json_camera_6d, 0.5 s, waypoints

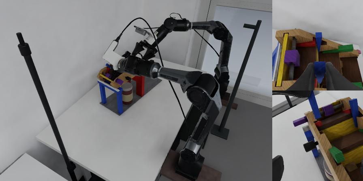R 13 -170 973, -69 72 1, -46 -45 76, 88. L -97 -113 898, -39 -10 92, 52 -85 13, 11. Camera 775, 0 -78 -63
{"right": {"position": [0.013, -0.170, 0.973], "rotation": [-0.555, -0.523, -0.647, -0.461, -0.454, 0.762], "gripper": 0.088}, "left": {"position": [-0.097, -0.113, 0.898], "rotation": [-0.764, -0.523, -0.379, 0.516, -0.847, 0.129], "gripper": 0.011}}

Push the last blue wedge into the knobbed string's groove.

{"right": {"position": [0.013, -0.171, 0.973], "rotation": [-0.555, -0.523, -0.647, -0.458, -0.458, 0.762], "gripper": 0.088}, "left": {"position": [-0.093, -0.109, 0.906], "rotation": [-0.760, -0.528, -0.379, 0.522, -0.843, 0.129], "gripper": 0.000}}
